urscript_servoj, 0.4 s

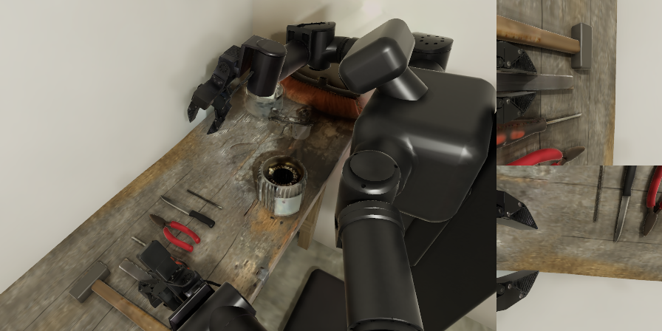R joints -86 -17 81 -107 16 79 76, 526 33 183, 41 15 -90, 90 9 42, 59. L joints 89 66 60 -128 81 9 18, 384 451 39, 76 0 -65, 0 -100 0, 27. Camera -19 613 816, 38 -58 -72, -85 -53 -1
servoj([-1.5081, -0.3005, 1.4143, -1.8631, 0.2833, 1.3858, 1.3339]) # right
rq_move(109) # right
servoj([1.5598, 1.1598, 1.0430, -2.2370, 1.4085, 0.1601, 0.3103]) # left
rq_move(188) # left

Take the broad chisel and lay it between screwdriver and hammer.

rq_move(107) # right
servoj([1.5592, 1.2066, 0.9722, -2.1922, 1.3872, 0.0926, 0.3189]) # left
rq_move(255) # left
